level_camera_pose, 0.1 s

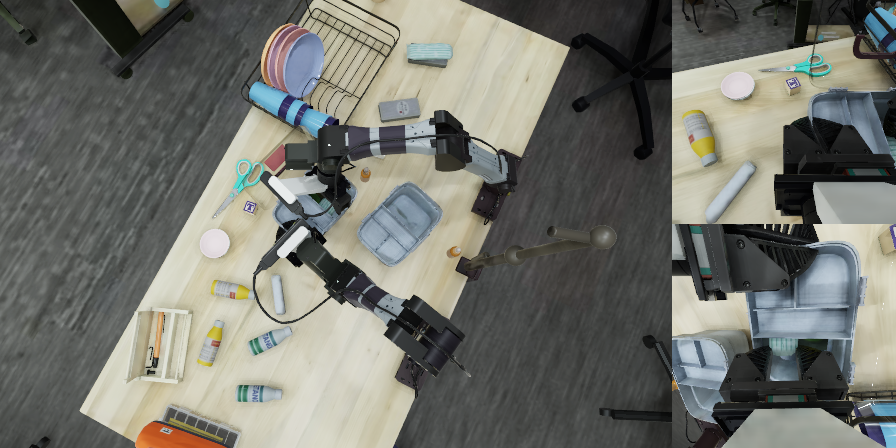R -27 1163 277, -4 94 -34, -68 22 70, 38. L -142 1151 210, -62 51 59, 69 0 72, 4. Camera 1244, -1 98 19, 100 1 0
R493791319496594466432522570038 L464788302438551559569500572004

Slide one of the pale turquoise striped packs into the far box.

R494791319497594466432523569000 L464788302438551559569500572000
